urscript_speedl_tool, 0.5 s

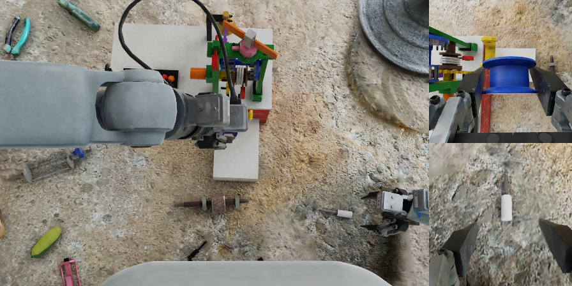R 350 1136 137, -49 87 6, 12 0 99, 63. L 31 846 262, 43 88 20, 3 21 -98, 46. Camera 1201, 0 97 26, 100 0 0

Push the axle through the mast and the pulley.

speedl(in_tool([0.000, 0.000, -0.001, 0.00, 0.00, 0.00]), a=5) # right
rq_move(93) # right
speedl(in_tool([0.030, -0.021, 0.013, -0.03, -0.01, 0.07]), a=5) # left
rq_move(251) # left
